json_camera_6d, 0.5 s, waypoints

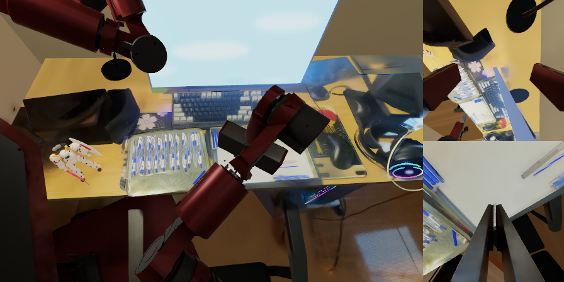R 93 69 603, -2 47 88, 86 46 -22, 3. L -282 -307 572, -3 49 87, 23 -84 49, 92. Camera 614, 4 -50 -86
{"right": {"position": [0.093, 0.069, 0.603], "rotation": [0.505, -0.755, 0.419, 0.863, 0.455, -0.220], "gripper": 0.003}, "left": {"position": [-0.282, -0.307, 0.572], "rotation": [-0.972, -0.221, 0.086, 0.234, -0.842, 0.486], "gripper": 0.092}}

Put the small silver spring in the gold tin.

{"right": {"position": [-0.016, 0.084, 0.600], "rotation": [0.595, -0.704, 0.388, 0.804, 0.529, -0.272], "gripper": 0.000}, "left": {"position": [-0.284, -0.308, 0.572], "rotation": [-0.972, -0.221, 0.085, 0.234, -0.843, 0.485], "gripper": 0.092}}
